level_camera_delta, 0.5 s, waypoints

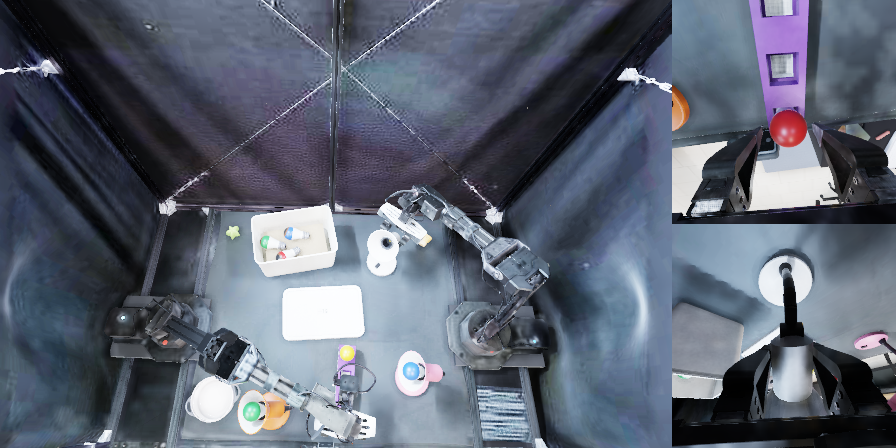R 192 1078 461, -26 92 -30, 75 0 -66, 36. L 48 1159 -40, 1 100 -2, 99 -1 -10, 60. Camera 1230, 2 90 44, 100 -3 0

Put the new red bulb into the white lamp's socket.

R500500500500500500464 L499502501501500501440
